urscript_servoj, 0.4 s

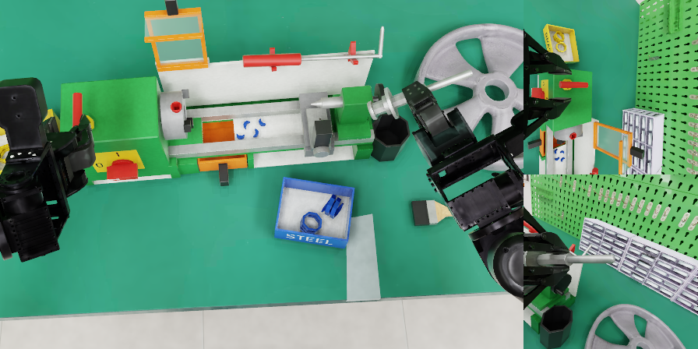R joints -24 -55 48 -116 -123 -24 -33, 574 -205 232, 89 22 -41, -28 -46 -85, 19. L joints -16 49 -5 -121 102 58 64, 513 294 285, 78 4 -62, 6 -100 1, 35. Camera 139 38 1089, 35 -1 -94, -3 -100 0
servoj([-0.4179, -0.9670, 0.8463, -2.0205, -2.1414, -0.4210, -0.5740]) # right
rq_move(207) # right
servoj([-0.2857, 0.8570, -0.0835, -2.1202, 1.7815, 1.0042, 1.1213]) # left
rq_move(168) # left

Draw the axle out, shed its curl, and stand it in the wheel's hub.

servoj([-0.5803, -1.0457, 0.8979, -1.7098, -1.8905, -0.1023, -0.5262]) # right
rq_move(255) # right
servoj([-0.2846, 0.8576, -0.0827, -2.1197, 1.7820, 1.0067, 1.1223]) # left
rq_move(166) # left
